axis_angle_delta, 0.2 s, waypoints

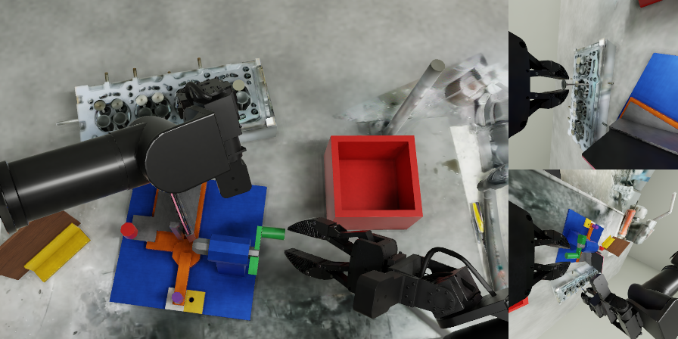R 312 -65 152, 44 76 -48, 86 -20 47, 33. L 590 71 153, 62 15 -77, -24 97 1, 26. Camera 156 16 993, 32 -3 -95, -9 -100 0

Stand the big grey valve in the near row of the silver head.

right position: 0.0 0.0 0.0; rotation: 0.48 0.86 0.17 0.1; gripper: 3.4
left position: 0.0 0.0 -1.7; rotation: -0.70 0.67 0.25 0.2; gripper: 0.0
